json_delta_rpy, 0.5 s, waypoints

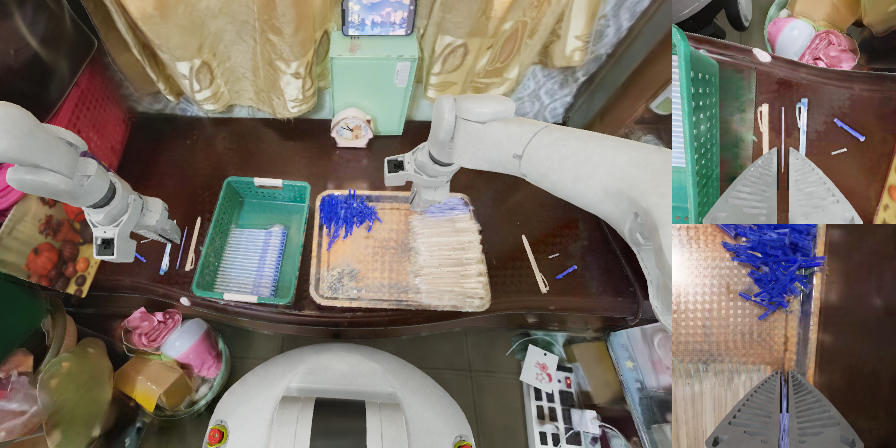R 659 -156 35, 16 1 -99, 98 7 16, 7. L 535 405 47, 14 0 -99, -6 100 0, 12. Camera 241 -4 722, 46 5 -89, 6 -100 -2

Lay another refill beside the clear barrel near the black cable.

{"right": {"position": {"x": -1.4, "y": 4.8, "z": -10.0}, "rotation": {"roll": 0.5, "pitch": -0.5, "yaw": 0.2}}, "left": {"position": {"x": 0.2, "y": 0.2, "z": 0.6}, "rotation": {"roll": 0.2, "pitch": -0.3, "yaw": -0.2}, "grip": 0.11}}
